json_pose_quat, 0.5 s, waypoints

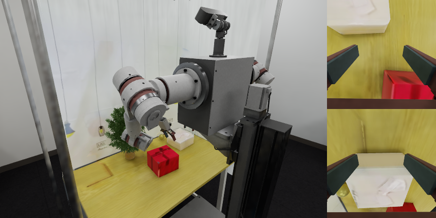R 473 -401 92, -4 10 -99, -100 -7 4, 78. L 418 -145 122, -13 -40 -91, -99 4 13, 77. Camera -420 636 771, 72 -61 -34, -65 -76 0
{"right": {"position": [0.473, -0.401, 0.092], "rotation": [0.023, -0.728, 0.683, 0.052], "gripper": 0.078}, "left": {"position": [0.418, -0.145, 0.122], "rotation": [0.193, 0.687, -0.694, 0.098], "gripper": 0.077}}

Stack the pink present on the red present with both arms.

{"right": {"position": [0.473, -0.397, 0.092], "rotation": [0.026, -0.729, 0.682, 0.055]}, "left": {"position": [0.460, -0.189, 0.097], "rotation": [0.206, 0.714, -0.654, 0.144], "gripper": 0.078}}
